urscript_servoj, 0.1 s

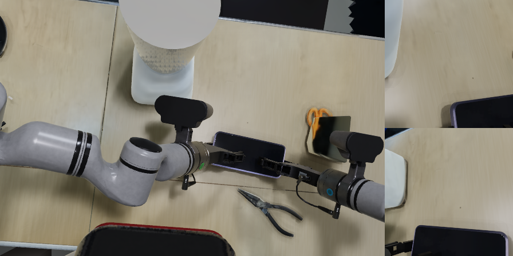R joints -17 108 -81 -99 -121 -83 165, 206 -248 61, 24 43 -87, -1 -89 -45, 66. L joints -59 -116 162 85 151 43 -284, 223 -131 57, 16 -51 -85, -22 -85 47, 66. Camera 161 10 848, 13 -9 -99, 8 -99 10
servoj([-0.2980, 1.8889, -1.4215, -1.7348, -2.1139, -1.4455, 2.8834]) # right
rq_move(0) # right
servoj([-1.0346, -2.0241, 2.8303, 1.4791, 2.6429, 0.7443, -4.9559]) # left
rq_move(0) # left

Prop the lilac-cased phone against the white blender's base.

servoj([-0.2857, 1.9505, -1.4809, -1.8093, -2.1533, -1.4527, 2.9317]) # right
servoj([-0.9297, -1.9599, 2.8169, 1.5880, 2.7097, 0.7596, -4.9523]) # left
